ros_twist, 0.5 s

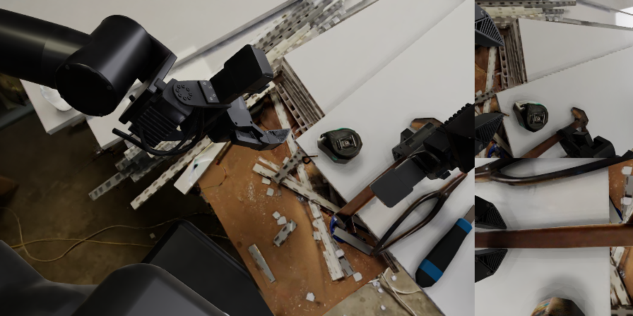R 521 -134 178, 17 -5 -98, 22 98 -1, 25. L 397 122 294, 62 -34 -71, -48 -88 0, 84. Camera 169 23 943, 18 15 -97, 63 -78 0

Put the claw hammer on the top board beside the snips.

right_twist: {linear: {x: -0.001, y: 0.001, z: 0.001}, angular: {x: 0.00, y: 0.01, z: 0.01}}
right_gripper: {position: 0.048}
left_twist: {linear: {x: 0.000, y: 0.000, z: 0.000}, angular: {x: 0.00, y: 0.00, z: 0.00}}
left_gripper: {position: 0.084}
